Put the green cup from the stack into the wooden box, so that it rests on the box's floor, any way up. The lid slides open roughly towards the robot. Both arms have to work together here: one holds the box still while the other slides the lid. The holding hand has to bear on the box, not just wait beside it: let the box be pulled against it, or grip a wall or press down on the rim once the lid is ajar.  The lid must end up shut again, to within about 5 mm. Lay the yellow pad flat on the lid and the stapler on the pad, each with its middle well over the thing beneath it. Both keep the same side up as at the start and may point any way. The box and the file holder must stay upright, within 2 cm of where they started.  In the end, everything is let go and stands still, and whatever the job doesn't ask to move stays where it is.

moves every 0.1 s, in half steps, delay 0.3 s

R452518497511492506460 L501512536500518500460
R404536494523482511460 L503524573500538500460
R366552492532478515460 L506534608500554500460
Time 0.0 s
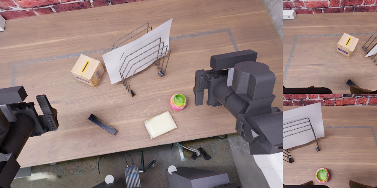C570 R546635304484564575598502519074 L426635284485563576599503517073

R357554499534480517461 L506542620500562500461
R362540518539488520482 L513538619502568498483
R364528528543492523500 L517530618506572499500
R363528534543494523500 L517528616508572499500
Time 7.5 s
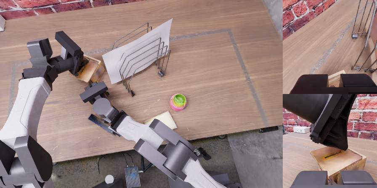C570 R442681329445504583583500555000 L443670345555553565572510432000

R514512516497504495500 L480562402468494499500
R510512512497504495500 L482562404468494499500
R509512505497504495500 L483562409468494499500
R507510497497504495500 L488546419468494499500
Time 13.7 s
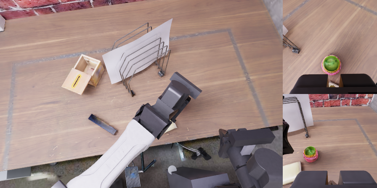C570 R561656275491546588599499510000 L526668297542575551575502434000

R495488505 L513486508503498494500
R495488505 L515486508503500492500
R495488505 L515486508503500492500
R497488506 L513488506503500494500
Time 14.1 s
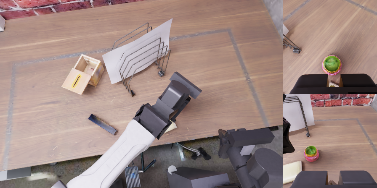C570 R561656274491547588599499511000 L525668298542575552576503435000

R497488506 L513488506503500494500
R495488505 L513488506503500494500
R495488505 L513488506503500494500
R495488505 L513488506503500494500
R497488506 L513490506503500494500
R497486506 L512494504
R495490505 L508498501
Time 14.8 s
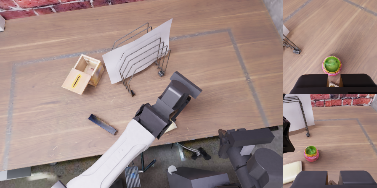C570 R561656274491547588599499511000 L526668298542574552576503435000

R497494504 L506502501
R497496504 L504500501
R497496504 L504502499
R497496504 L504502499
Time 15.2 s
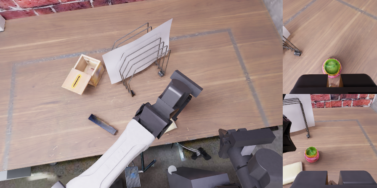C570 R560655275491546588599499511000 L527666299543573553576502435000

R497496504 L504502499
R497496504 L504502499
R499494504 L504502499
R499494504 L504502499
R499494504 L502502498
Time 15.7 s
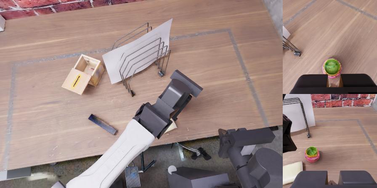C570 R560655275490546588599499512000 L527666299543573553576502435000

R499496504
R500496502
R500496502
R498496502
R498496502
